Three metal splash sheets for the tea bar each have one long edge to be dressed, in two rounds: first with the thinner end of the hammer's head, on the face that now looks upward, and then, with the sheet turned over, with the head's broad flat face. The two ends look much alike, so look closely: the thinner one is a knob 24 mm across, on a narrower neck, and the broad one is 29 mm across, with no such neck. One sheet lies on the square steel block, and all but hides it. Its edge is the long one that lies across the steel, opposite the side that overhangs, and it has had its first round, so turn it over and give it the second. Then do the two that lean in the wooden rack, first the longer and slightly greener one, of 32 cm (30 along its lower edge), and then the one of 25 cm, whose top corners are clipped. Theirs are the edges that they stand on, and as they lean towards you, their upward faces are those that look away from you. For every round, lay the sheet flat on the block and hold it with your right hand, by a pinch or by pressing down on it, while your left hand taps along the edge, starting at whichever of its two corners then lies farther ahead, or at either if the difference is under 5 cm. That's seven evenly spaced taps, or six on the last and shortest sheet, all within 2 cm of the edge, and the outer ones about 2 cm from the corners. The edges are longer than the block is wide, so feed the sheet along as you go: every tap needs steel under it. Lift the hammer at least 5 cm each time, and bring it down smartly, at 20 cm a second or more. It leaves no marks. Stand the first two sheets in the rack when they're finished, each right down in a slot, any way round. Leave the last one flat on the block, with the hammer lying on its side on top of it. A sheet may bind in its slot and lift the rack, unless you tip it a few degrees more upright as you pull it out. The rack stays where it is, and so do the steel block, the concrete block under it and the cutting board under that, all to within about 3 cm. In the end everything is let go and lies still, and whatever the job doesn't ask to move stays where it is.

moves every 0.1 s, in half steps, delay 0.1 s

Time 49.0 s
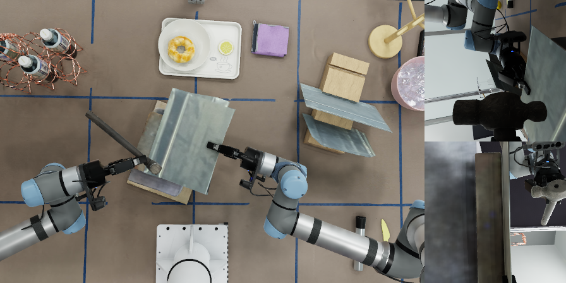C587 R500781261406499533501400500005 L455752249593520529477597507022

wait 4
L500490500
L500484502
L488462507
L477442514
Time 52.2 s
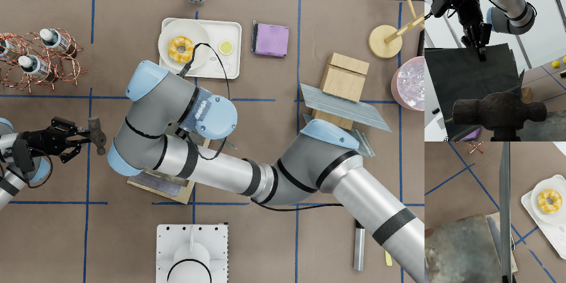C587 R488722279482597514571503570005 L420742266598516514509526404022

R496522496475644570495 L492510505274490471490
R497546492478636594495 L492510505264492476490
R498586466476622620495 L492510505260492480490
R498620442473612642495 L492510505256494482490
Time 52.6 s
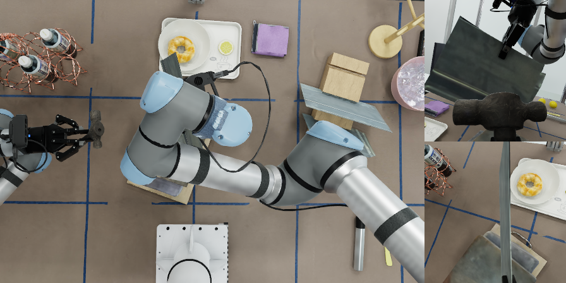C587 R488725279466592521593530521005 L419743266599513507512462408022

R502654404472588656495 L492510505271496487490
R505676367473568668495 L492510505285498490490
R507682341483538666495 L504510506315500494490
R510636355491520631495 L506508506354500498490
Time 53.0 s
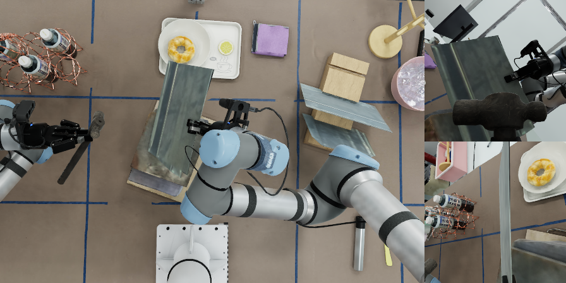C587 R487743273435568533570571492005 L419743266599511501509418443022

R514628351502504618495 L519506509384500500490
R517600373506498592495 L517504507420500499490
R519610366515492579495 L557504516454500501490
R521624358521490573495 L596506524476500500490
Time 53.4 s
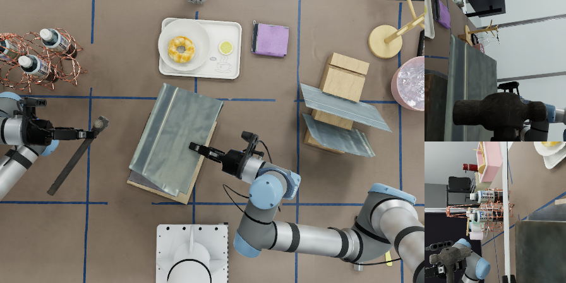C587 R487759258412530536528595489005 L420744266600509496508401490022

R521620360520490555495 L652510532488500501490
R521614366517494541495 L697514543
R519588392510496525495 L724514545
R515568419507498514495 L736516548
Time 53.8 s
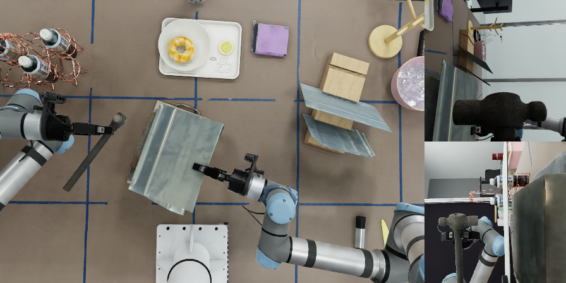C587 R490774240406503534502600499005 L439745270599509495509400498022

R508548447502498506495 L709512542
R504536470 L681510536
R501524484 L628508525
R499516490 L585506516
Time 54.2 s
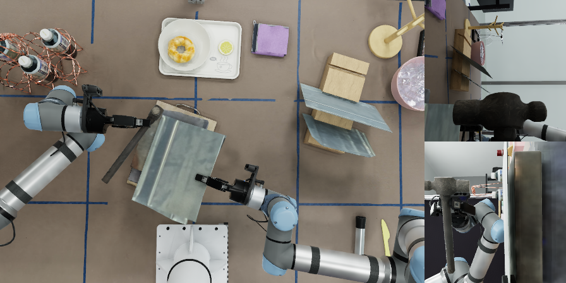C587 R491780234406500533500600500005 L463747275599509495509400498022

R500510494 L549504511
R500508496 L526502506
R500506496 L514502505
R500506496 L508500503
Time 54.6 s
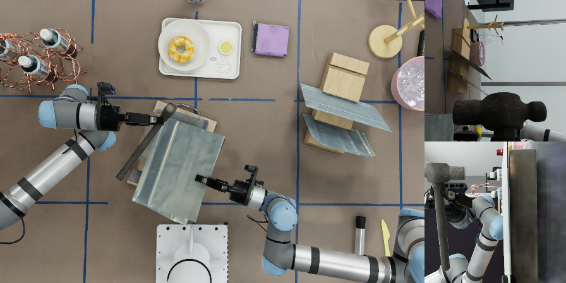C587 R491781234406500533500600500005 L469747276599509495509400498022

R500504498 L504500502
hold
hold
hold
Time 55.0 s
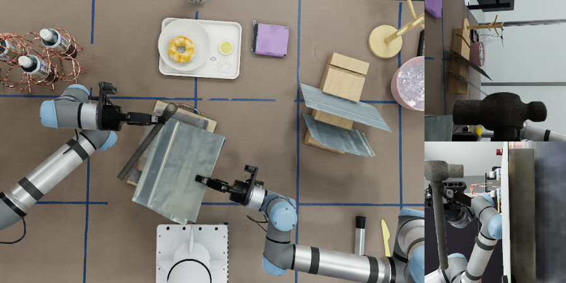C587 R491781234406500533500600500005 L470747276599509495509400498022

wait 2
L481542489
L462582478
L425666451
L391736429
L454594471
L527430518
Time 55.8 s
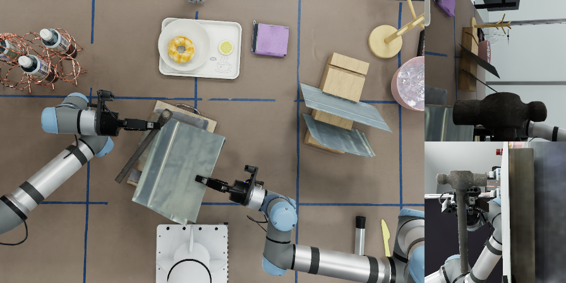C587 R491781234406500533500600500005 L463763272599509495509400498022

L546350497
L543324459
L502414438
L461518424
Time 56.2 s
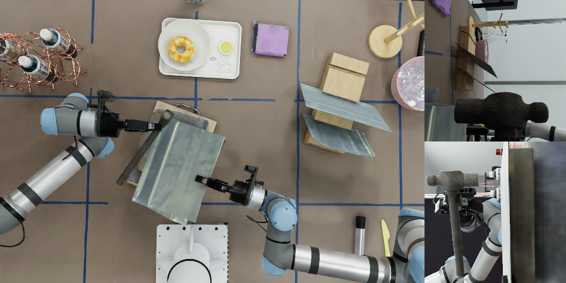C587 R491781234406500533500600500005 L466753271599509495509400498022

L416638419
L386728415
L451592463
L525430510
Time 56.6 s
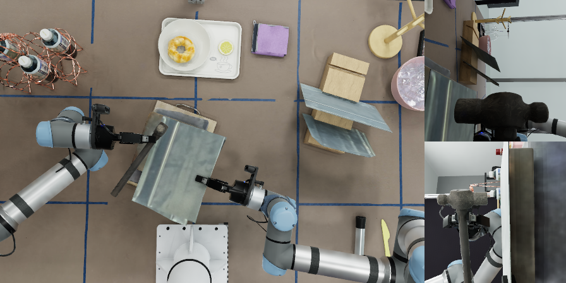C587 R491781234406500533500600500005 L458767261599509495509400498022

L547348489
L543324455
L502412436
L461516428
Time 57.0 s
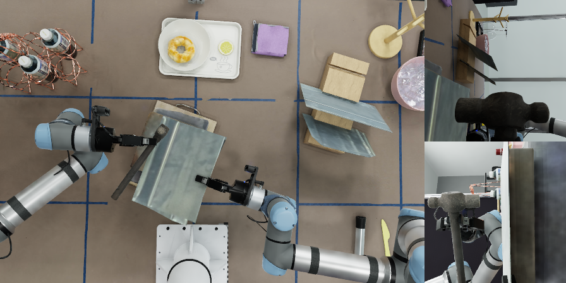C587 R491781234406500533500600500005 L463754260599509495509400498022

L419636427
L387726425
L452592467
L525430508
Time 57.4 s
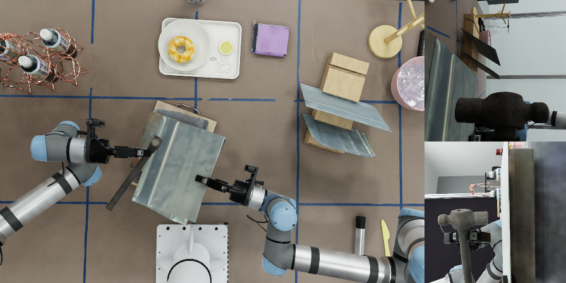C587 R491781234406500533500600500005 L456764252599509495509400498022

L545348483
L543324447
L502414434
L463516428
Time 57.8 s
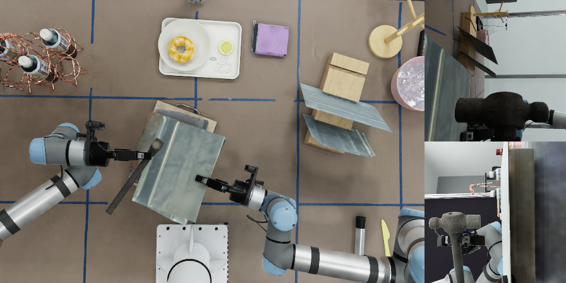C587 R491781234406500533500600500005 L459751248599509495509400498022

L419636431
L387726435
L452592471
L524430504
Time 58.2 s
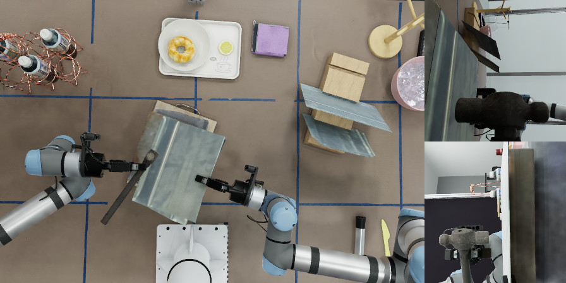C587 R491781234406500533500600500005 L450767241599509495509400498022

R500496498 L552360523
R500494498 L554346528
R505488510 L545382543
R507484520 L536424556
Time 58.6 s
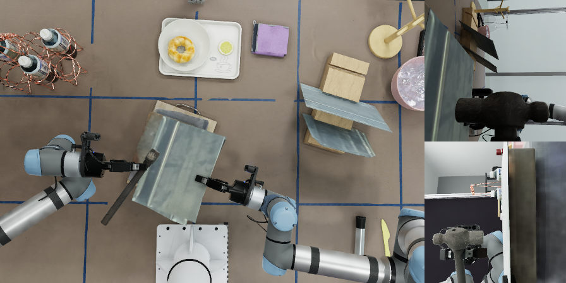C587 R490781234406500533500600500005 L456753243599509495509400498022

R519488551 L537456572
R527490576 L538474586
R537494602 L536488584
R542498617500498500495 L531492576
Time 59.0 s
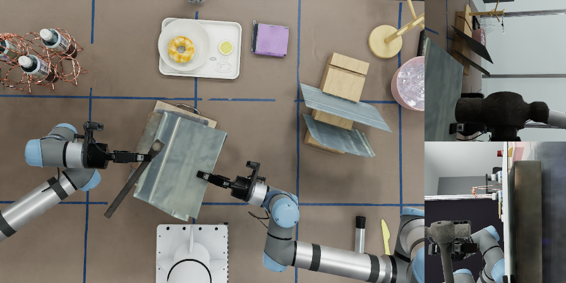C587 R493779240406500533500600500005 L461748252599509495509400499022

R540498616 L522496555
R539500610 L513496537
R530506584 L505498522
R520512559 L501498512
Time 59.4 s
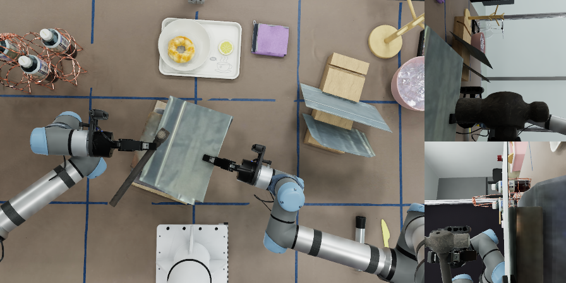C587 R497779252405500532500600500005 L463748258599509495509400499022

R512514535 L498498506
R505516520 L498498502
R503512510
R500508504
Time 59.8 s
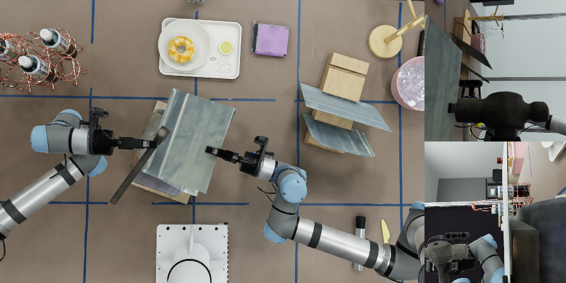C587 R499780257405500532500600500005 L464747259599509495509400498022

R500506502
R500504502
hold
hold
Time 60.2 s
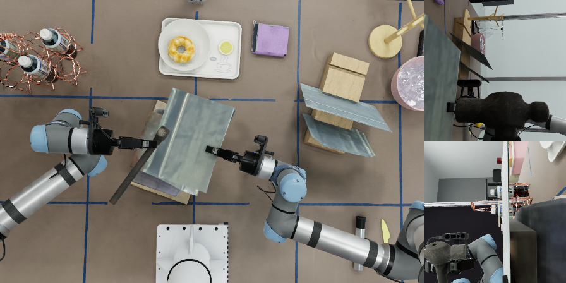C587 R499781258405500532500600500005 L463747259599509495509400498022

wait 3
L481542487498500504490
L460584477495500510490
L423668457497500508490
L390738441497500508490
L456596475
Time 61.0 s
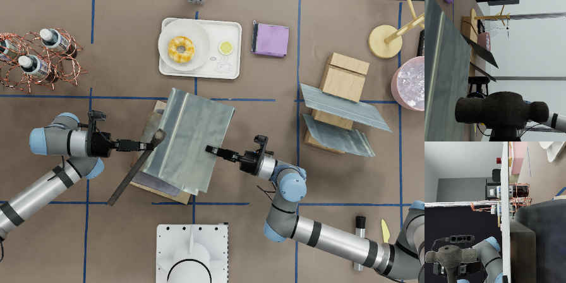C587 R499781258405500532500600500005 L459756257599511495511401499022

L531432512
L553350484
L548324445
L507414429
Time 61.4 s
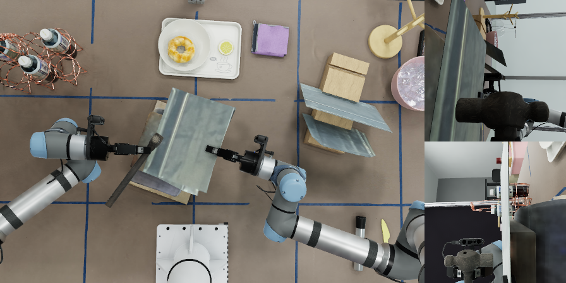C587 R499781258405500532500600500005 L459755254599513495513401500022

L465518426
L421640429
L387728433
L452594471
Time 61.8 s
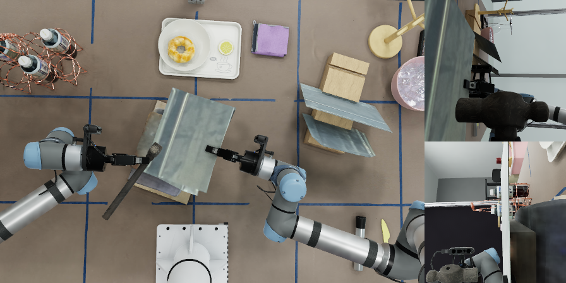C587 R499781258405500532500600500005 L456756246599513495513401500022

L528432504
L551350479
L548324441
L505416429
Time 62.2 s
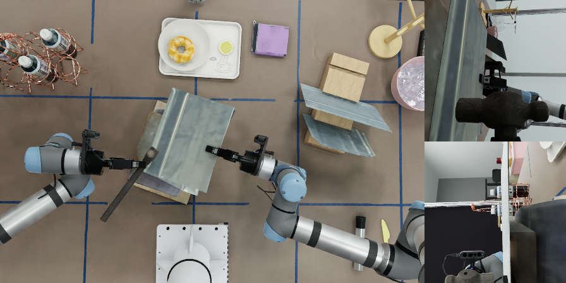C587 R499781258405500532500600500005 L455755243599513495513401500022

L465518430
L422640437
L390728443
L454594475
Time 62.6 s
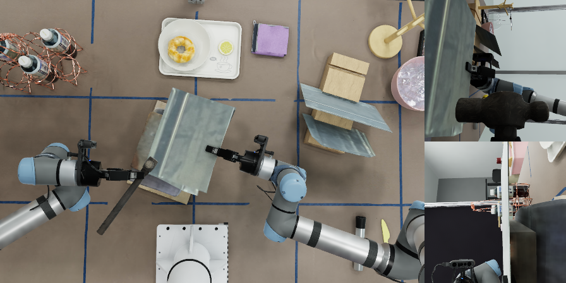C587 R499781258405500532500600500005 L451760235599513495513401500022

L528432502
L553376512
L555374514
L535414512
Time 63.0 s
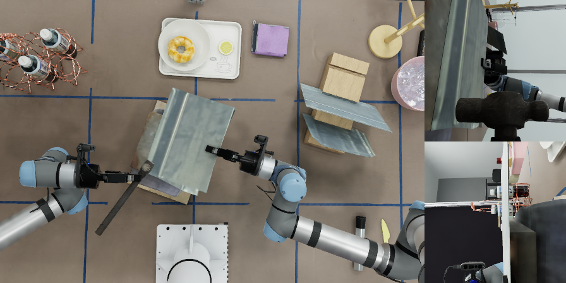C587 R499781258405500532500600500005 L452757235599513495513401500022

L518454505
L508478503
L504490502
L502496502
